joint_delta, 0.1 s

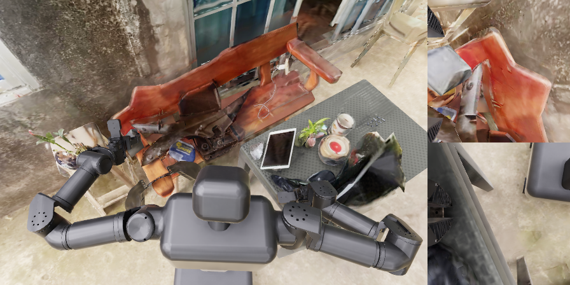R joints -73 -108 112 -147 16 32 57, 189 -376 18, 1 0 -100, 99 15 1, 13. L joints 59 77 53 -123 101 29 36, 468 456 156, 75 12 -65, 15 -99 -1, 94. Camera -151 22 1223, 49 0 -87, 3 -100 1

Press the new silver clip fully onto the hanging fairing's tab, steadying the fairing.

R505503508493504510493487
